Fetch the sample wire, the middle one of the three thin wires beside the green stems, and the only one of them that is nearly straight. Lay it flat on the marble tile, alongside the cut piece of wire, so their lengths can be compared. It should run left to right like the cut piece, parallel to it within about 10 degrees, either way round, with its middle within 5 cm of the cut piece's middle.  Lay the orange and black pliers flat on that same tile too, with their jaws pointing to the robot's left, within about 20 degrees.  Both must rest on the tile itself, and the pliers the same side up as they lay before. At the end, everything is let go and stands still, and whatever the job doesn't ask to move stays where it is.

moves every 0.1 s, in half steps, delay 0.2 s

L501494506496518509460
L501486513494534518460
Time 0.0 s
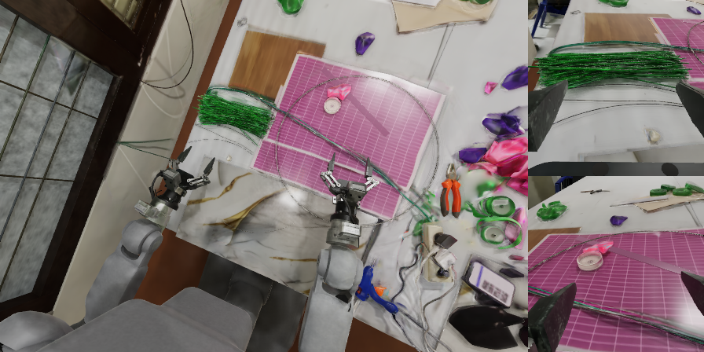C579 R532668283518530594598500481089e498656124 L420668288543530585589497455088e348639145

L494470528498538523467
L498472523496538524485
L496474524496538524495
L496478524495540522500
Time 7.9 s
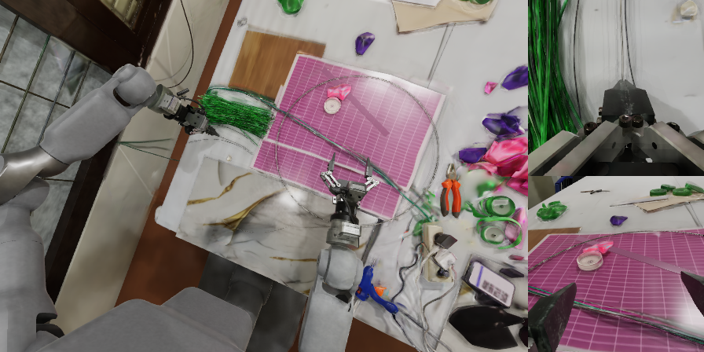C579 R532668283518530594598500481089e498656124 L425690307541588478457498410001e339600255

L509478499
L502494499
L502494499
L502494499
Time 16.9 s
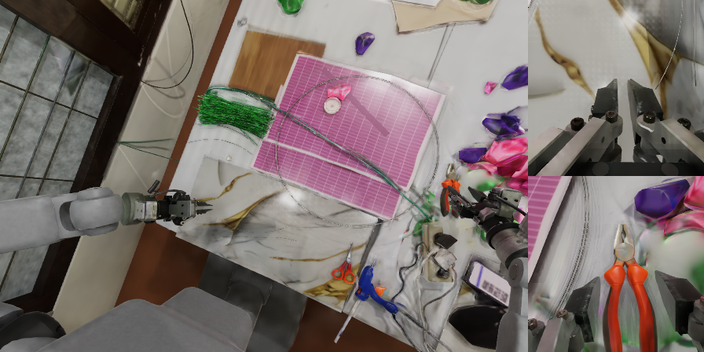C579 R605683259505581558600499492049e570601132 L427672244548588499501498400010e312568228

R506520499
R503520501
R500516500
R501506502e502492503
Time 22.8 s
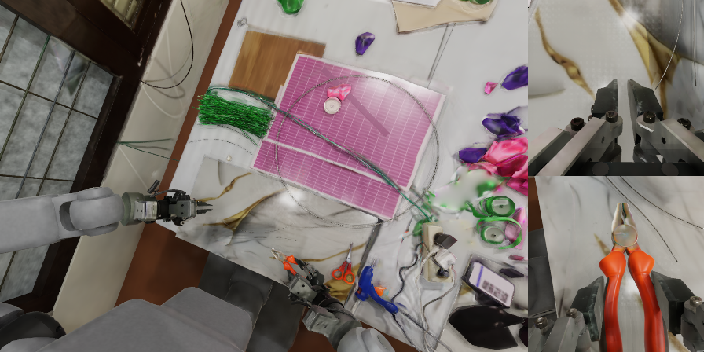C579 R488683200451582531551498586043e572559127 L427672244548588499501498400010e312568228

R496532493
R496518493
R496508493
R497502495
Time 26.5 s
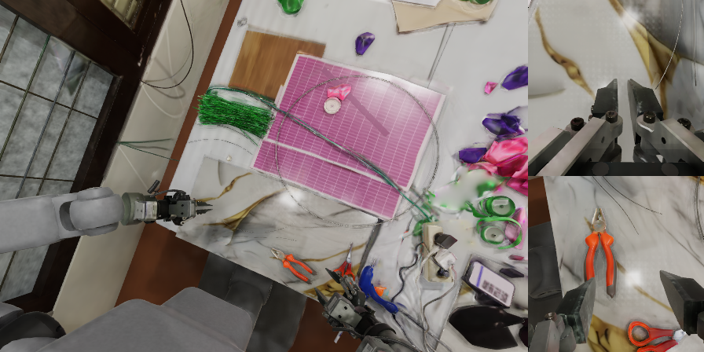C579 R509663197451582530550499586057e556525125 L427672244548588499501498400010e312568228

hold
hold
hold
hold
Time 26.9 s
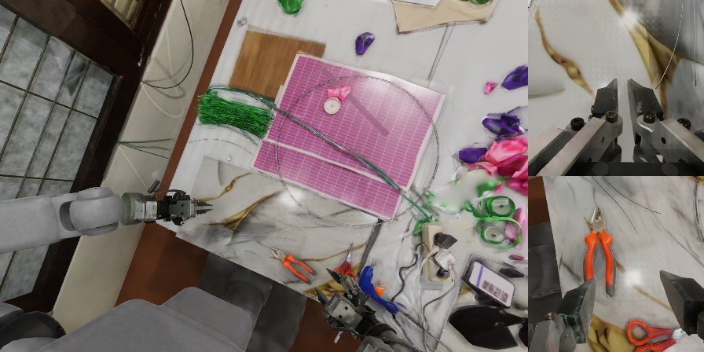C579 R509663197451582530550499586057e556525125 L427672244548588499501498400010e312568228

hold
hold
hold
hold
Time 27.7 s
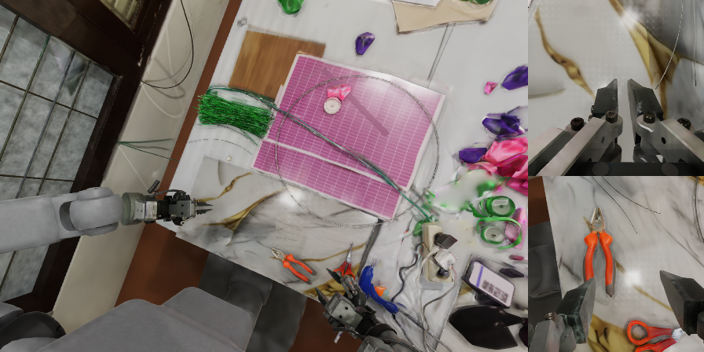C579 R509663197451582530551499586057e556525125 L427672244548588499501498400010e312568228

done
